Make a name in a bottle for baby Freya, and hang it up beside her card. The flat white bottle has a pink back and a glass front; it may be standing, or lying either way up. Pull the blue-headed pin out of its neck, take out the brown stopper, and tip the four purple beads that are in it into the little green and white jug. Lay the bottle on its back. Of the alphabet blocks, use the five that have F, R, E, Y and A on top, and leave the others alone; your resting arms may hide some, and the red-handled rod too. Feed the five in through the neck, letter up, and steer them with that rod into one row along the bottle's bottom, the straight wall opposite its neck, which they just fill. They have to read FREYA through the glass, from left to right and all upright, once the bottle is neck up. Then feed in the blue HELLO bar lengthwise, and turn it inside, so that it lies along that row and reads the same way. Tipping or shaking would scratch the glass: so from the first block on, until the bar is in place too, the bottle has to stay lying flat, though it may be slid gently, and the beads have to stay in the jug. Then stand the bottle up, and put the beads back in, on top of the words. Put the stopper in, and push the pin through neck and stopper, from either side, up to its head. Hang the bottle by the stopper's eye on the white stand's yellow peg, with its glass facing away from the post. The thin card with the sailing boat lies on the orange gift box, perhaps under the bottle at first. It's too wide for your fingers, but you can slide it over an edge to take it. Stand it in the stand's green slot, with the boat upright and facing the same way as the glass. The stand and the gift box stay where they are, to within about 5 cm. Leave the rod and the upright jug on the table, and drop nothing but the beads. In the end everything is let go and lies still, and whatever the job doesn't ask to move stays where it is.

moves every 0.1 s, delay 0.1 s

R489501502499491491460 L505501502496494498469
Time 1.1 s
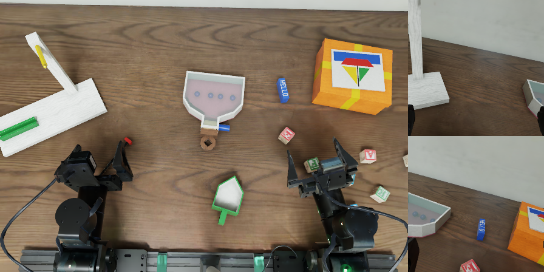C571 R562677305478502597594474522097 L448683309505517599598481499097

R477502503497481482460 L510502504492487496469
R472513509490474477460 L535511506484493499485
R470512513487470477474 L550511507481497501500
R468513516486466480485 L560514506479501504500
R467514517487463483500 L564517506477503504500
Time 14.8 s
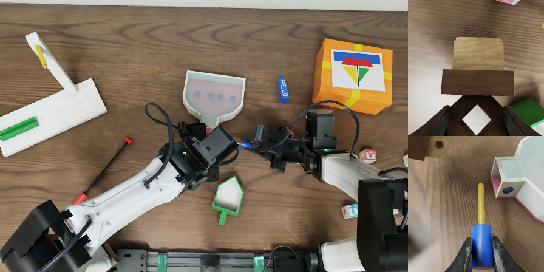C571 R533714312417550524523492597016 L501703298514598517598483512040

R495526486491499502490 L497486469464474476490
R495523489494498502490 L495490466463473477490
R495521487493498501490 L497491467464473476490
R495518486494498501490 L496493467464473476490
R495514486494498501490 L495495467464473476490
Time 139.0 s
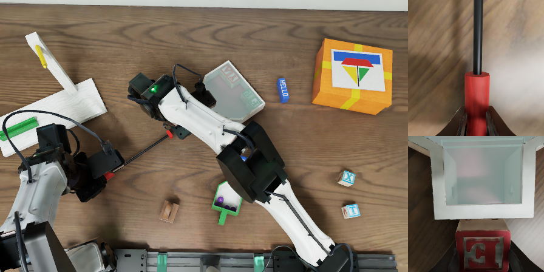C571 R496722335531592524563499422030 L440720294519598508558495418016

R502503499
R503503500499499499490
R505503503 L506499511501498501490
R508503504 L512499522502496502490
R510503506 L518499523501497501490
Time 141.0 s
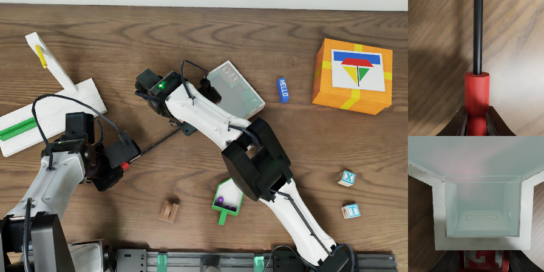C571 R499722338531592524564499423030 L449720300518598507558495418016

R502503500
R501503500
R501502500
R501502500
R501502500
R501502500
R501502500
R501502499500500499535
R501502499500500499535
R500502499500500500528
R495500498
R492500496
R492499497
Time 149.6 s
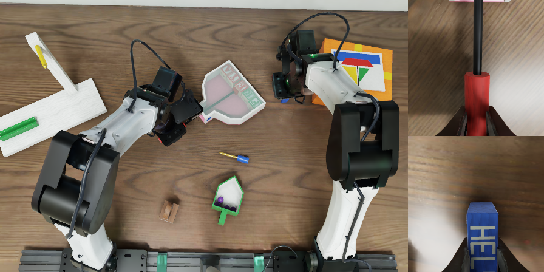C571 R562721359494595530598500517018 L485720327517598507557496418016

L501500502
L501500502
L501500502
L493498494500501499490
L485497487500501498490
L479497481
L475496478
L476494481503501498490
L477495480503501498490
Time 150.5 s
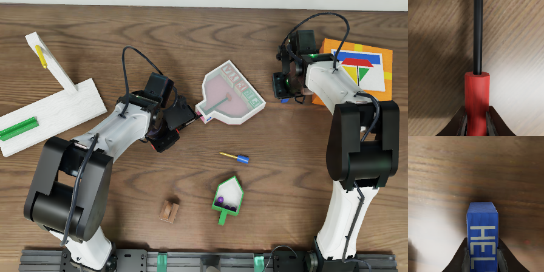C571 R562721359494595530598500517018 L479721322516598506558495419016

L479497482
L482498485501501498490
L488498490
L493497493
L496496494
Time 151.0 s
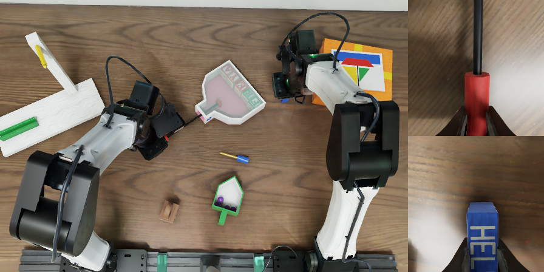C571 R562721359494595530598500517018 L474721318516599506558496419016

L497496494
L497496494
L497497494
L498497496
L499499498
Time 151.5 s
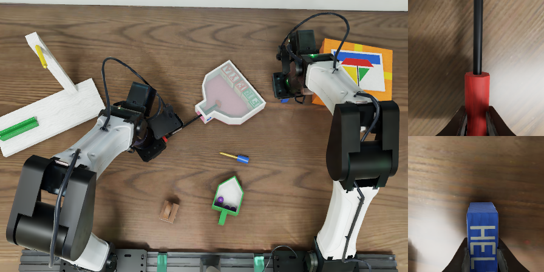C571 R562721359494595530598500517018 L473720317517598507557496418016

hold
hold
hold
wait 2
R501483501501502498490 L492500492499501501490
R501464502502504497490 L483501484498502501490
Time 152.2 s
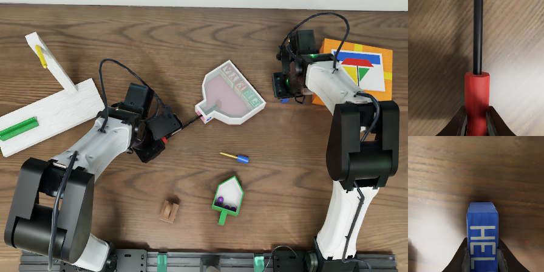C571 R562721359494595530599500517018 L472720317518598507557495418016

R498445500503512497490 L478500480499503501490
R493426503507517497490 L477500479499503500490
R476411503513524498490 L477501479498503500490
R463405501516530498490 L477501478498503500490
R448415492516534499490 L477502477498505500490
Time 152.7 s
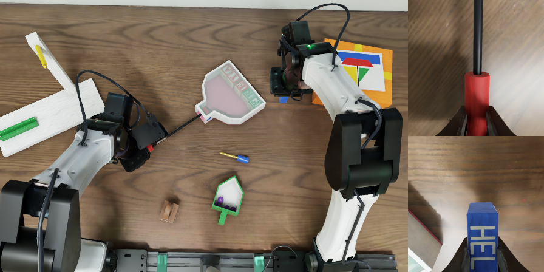C571 R555705353503596526600497498018 L462720310518598508557496418016

R441428486516538500490 L478501476498506500490
R437451482514540500490 L473501469499505500490
R436466481513542500490 L469501463499504500490
R433482481512542501490 L465501459499500500490
R431499480510541502490 L465501461499498499490
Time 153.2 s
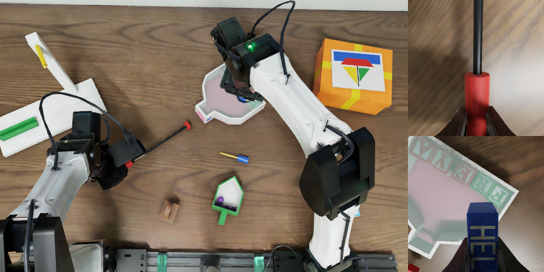C571 R524690343516594530592497460018 L448720298518598508558496419016

R433515479507537501490 L472502472499498499490
R433521480507533501490 L480502483500499499490
R447522486508527501490 L492502491
R459521491508522501490 L499502494
R473517496507518500490 L503502495498502499490
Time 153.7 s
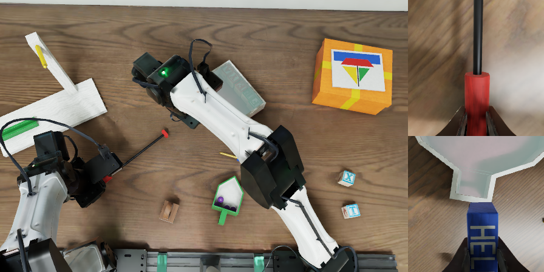C571 R496704332526594523574496432018 L439719292517598511562498422016

R479514500507514500490 L503502495498501499490
R484513505507510500490 L503502495497501499490
R487512507507506500490 L503502496497501498490
R497510508505503499490 L503502497
R506508510504502498490 L502502498
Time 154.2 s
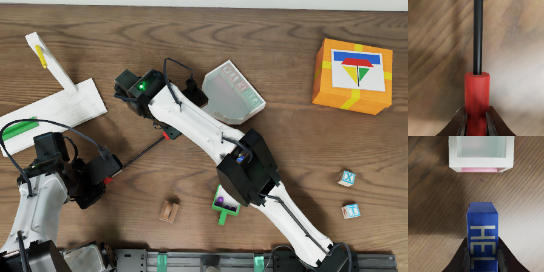C571 R489713331528593522564499423018 L439720291517598510561497421016

R513509510503502497490 L501501499
R515511507502502495490
R514504509502502496490
R511499510503502497490
R509498510503501497490 L499499502
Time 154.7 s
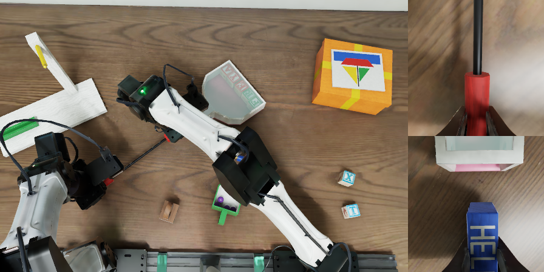C571 R491718332530593521563497422018 L440720290519598508561495421016

R508498508503500497490 L499499502
R508497507503500497490 L499499502
R508497507503500497490 L499499502
R507495508503500497490 L499499502
R507494508503500498490 L499499502
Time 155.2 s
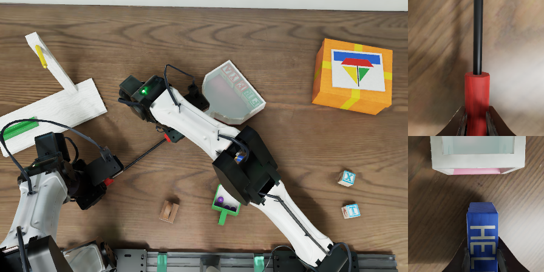C571 R492719332531593521563497422018 L440720290519598508561495421016

R505494508503500498490 L499499502
R503495506 L499499502
R500495504 L499499502
R498496502 L499499502
R498497501 L500499501
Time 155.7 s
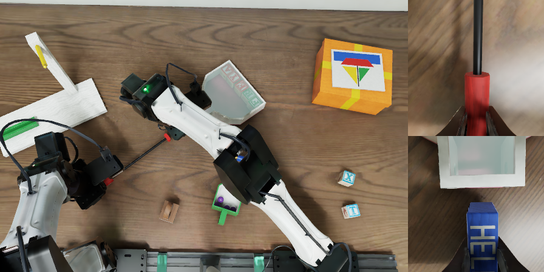C571 R493718334532592523562498422018 L440720290519598508561495421016

R499498500
hold
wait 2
R501502501
R503504502
R506507503
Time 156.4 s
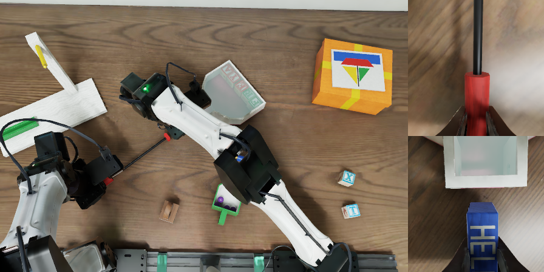C571 R493718334532592524563498422018 L440720290519598508561495421016

R508509502
R509508500
R506502499
R503499499
R503499499
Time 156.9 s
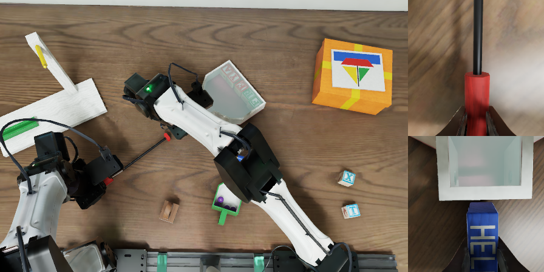C571 R494720335533592523563497422018 L440720290519598508561495421016

R503499499
R503499499
R503499499
R503499499
R503499500
R503499501500499500490
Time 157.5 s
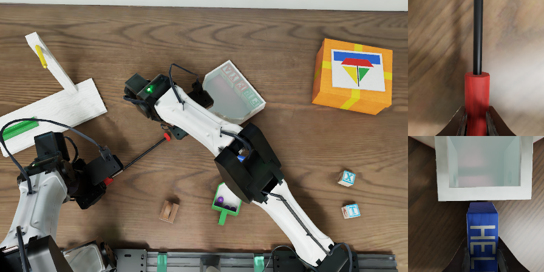C571 R495721335532592524563498422018 L440720290519598508561495421016

R505499503
R506499505
R508499507 L505499511501497501490
R510499508 L511498522501494502490
R510499508 L519499522500495501490
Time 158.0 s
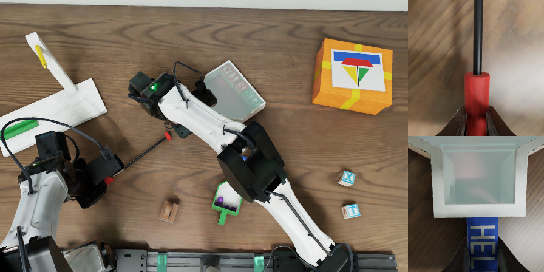C571 R497721336532592523563497423018 L442719293518598510561497421016

R509499507 L522503515498497500490
R506499506 L518506505497498501490
R504499504 L513505502497499501490
R502499503 L506504501498499502490
R501499502 L501504500498499502490
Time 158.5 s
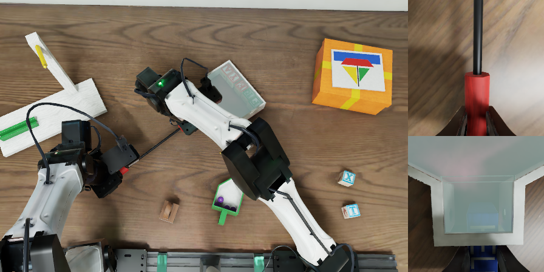C571 R500721337532592523563497423018 L450719297520598509561495421016

R501499502 L498504500499499502490
R501499502 L497504500
R500499502 L497504500
R500499502 L497504500
L497504499
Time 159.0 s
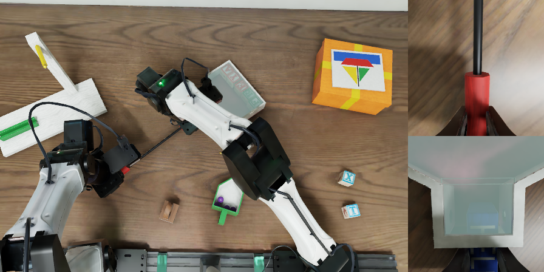C571 R500721338532592523563497423018 L450719297520598509562495421016

L498503499
L499502499
hold
hold
hold
